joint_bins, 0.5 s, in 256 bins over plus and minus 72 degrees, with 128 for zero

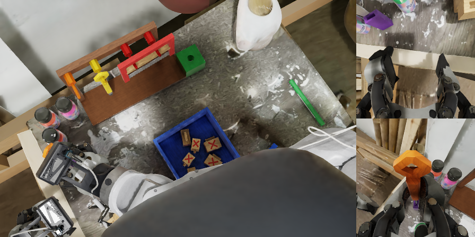R joints -49 -79 6 -94 -55 42 19, 380 186 156, 71 60 -36, 64 -77 -1, 15. L joints -5 -14 55 -116 58 -2 2, 270 239 72, 32 -55 -77, -94 -25 -22, 63. Camera 181 7 1022, 19 -8 -98, -38 -92 0

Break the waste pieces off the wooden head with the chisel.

120 124 132 133 119 128 128 0 128 128 128 128 128 128 128 132
